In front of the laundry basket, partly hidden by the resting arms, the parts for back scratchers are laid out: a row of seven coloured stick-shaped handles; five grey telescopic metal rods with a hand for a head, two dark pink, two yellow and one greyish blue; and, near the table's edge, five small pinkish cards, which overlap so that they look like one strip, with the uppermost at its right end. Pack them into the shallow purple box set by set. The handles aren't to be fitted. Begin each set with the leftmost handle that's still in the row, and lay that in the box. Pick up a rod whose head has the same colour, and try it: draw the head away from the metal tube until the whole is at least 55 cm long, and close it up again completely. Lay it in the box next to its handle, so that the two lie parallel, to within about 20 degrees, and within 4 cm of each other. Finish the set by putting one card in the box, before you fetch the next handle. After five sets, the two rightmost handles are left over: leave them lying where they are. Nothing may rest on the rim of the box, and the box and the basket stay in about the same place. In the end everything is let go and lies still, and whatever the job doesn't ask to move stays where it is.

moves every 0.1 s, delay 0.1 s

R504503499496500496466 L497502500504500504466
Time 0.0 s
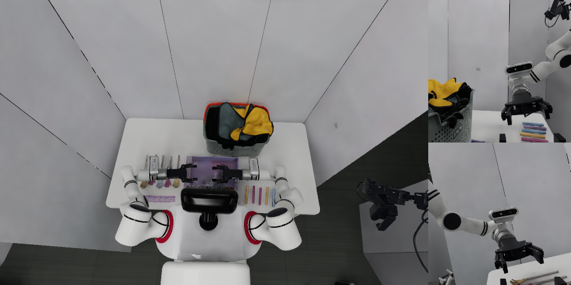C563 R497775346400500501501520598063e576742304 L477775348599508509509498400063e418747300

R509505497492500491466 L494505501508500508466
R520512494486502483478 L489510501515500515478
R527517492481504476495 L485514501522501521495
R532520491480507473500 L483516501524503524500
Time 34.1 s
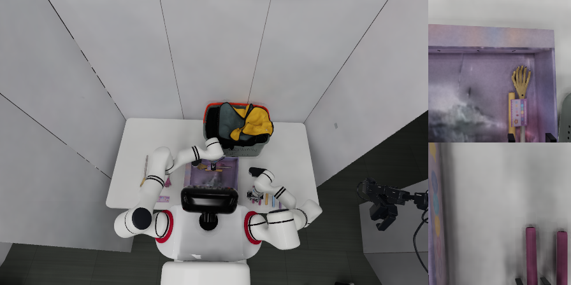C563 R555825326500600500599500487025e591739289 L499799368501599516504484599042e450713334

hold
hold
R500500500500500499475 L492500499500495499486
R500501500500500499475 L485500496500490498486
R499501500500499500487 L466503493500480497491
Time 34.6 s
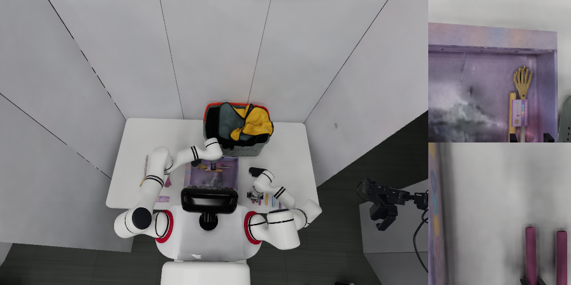C563 R555825326500600500599500487012e591740289 L497798368501599516499484599033e446713335

R500500500500500500490 L454504489501472496500
R500490501500500500490 L443505487501467496500
R500481501500500500490 L441505486501465495500
R498461503501498500490 L440505486500464494500
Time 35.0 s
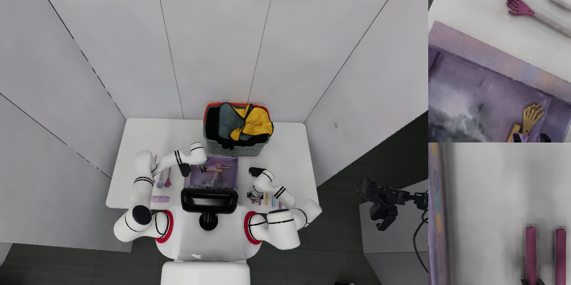C563 R555823326500600499599500488011e591739290 L480799363501598518457484589028e429719332

R497446502501497500490 L441505486500465494500
R483456513501482500490 L440505485501465494500
R469472521500468499490 L441505485501464494500
R458486526500464500490 L441505484500464494500
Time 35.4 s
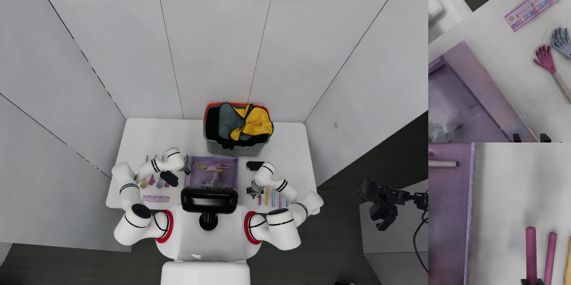C563 R550806329500600499600500506011e590735299 L456800359502598519417490555028e408725321

R456495526500462500490 L441505484500464493500
R455499526501462500490 L452522490500471495500
R455499526501462501490 L463537497501478496500
R455498525500462501490 L483534500500488497500
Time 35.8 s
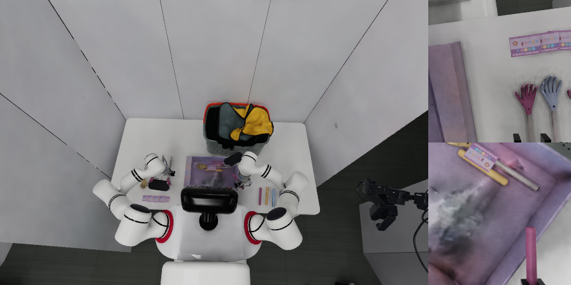C563 R534804341500600500581500559011e578729317 L435806356501598521401498512028e395729306

R455498525500463500490 L494526500499496499500
R454499525501463500490 L502513502
R454499524501463500490 L500505499
R459515521500467500490
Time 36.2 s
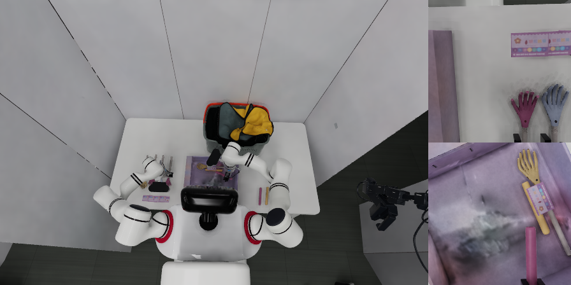C563 R517804352500600500536500593011e562723327 L432815356501598520400500505028e395733301

R464532518500471500490
R480542508500484500490
R490544500500496501490
R498532498
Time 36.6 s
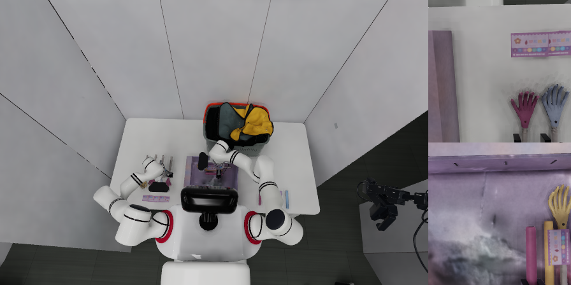C563 R506817359500600500504500600011e547722329 L432815356501598520400500505028e395733301

R499518497
R498507499
R500502499e498496502
Re499496503
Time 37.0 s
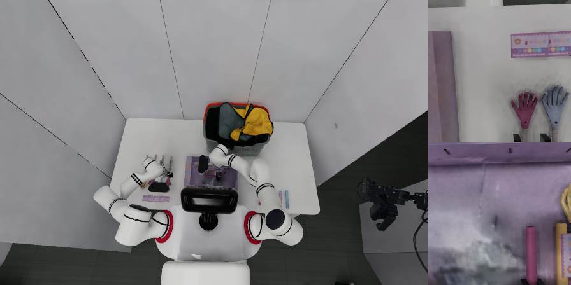C563 R505824359500600500504500600011e544725327 L432815356501598520400500505028e395733301

hold
hold
hold
R499499500500500500514 L500506499
R500498500500500500514 L500513498
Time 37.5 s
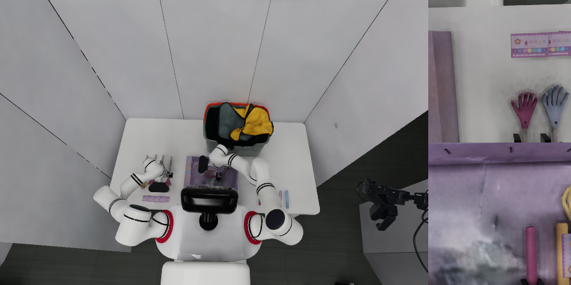C563 R505824359500600500504500600012e545724327 L432815356501598520400500505028e396733301

R500488500500500500511 L500520498
R500478500 L500524500
R503456501 L501517501
R505438501500500502500 L501508501
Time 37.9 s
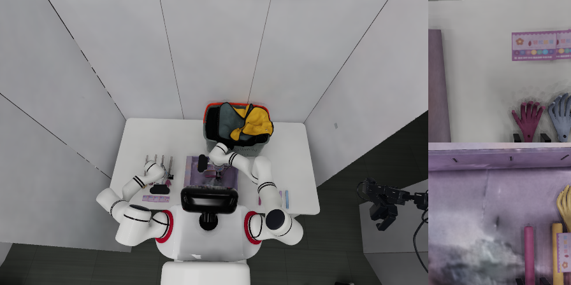C563 R505817358500600499504501600024e549722329 L432823356501598520400500505028e397736299

R518435497501500510500e560476511 L501503501
R530440492501500517500e584483498
R536460493500501514500
R528476495500502510500
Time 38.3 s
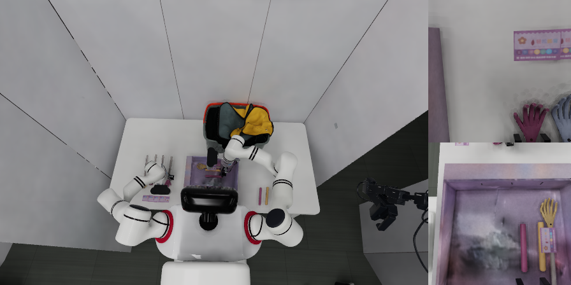C563 R510792355483599501502500600024e569714330 L432824356501598520400500505027e398736299

R514490496499501505500
R505497500
hold
hold
